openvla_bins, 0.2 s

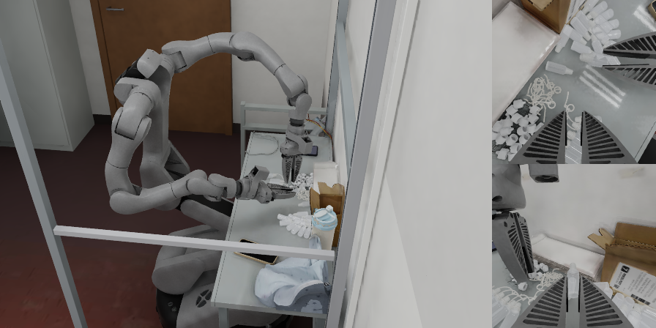R 176 111 1842, 85 9 52, 41 50 -76, 17. L 181 63 1937, -8 92 39, -86 13 -49, 23. Camera 1231, 0 -83 -56

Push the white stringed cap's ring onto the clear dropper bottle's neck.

128 128 128 128 128 128 8 129 138 132 141 133 124 51
